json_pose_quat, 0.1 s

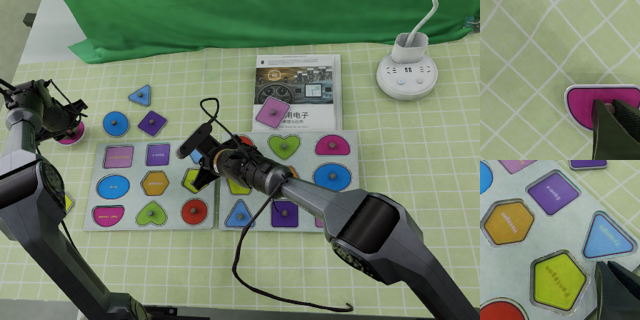R 365 193 25, 38 51 -77, 80 -59 0, 4. L 434 539 40, 18 18 -97, 71 -70 0, 12. Camera 1 -5 837, 41 13 -90, 6 -99 -12
{"right": {"position": [0.365, 0.193, 0.025], "rotation": [0.152, -0.839, -0.424, -0.304], "gripper": 0.004}, "left": {"position": [0.434, 0.539, 0.040], "rotation": [0.047, -0.915, -0.382, -0.118], "gripper": 0.012}}

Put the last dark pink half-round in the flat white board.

{"right": {"position": [0.364, 0.188, 0.016], "rotation": [0.148, -0.845, -0.421, -0.293]}, "left": {"position": [0.396, 0.507, 0.058], "rotation": [0.007, -0.965, -0.222, -0.142], "gripper": 0.008}}
